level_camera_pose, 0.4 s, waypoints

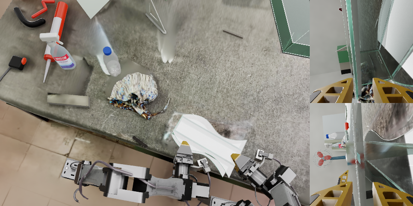R 312 976 77, -66 24 71, 17 97 -17, 21. L 118 979 125, 13 22 97, -6 98 -21, 20. Camera 1051, 0 96 30, 100 0 0
R578744269434524571517597483021 L529745281513522597494598479020

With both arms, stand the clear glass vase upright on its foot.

R579743270434524571516597482012 L531745282513521597495598480013
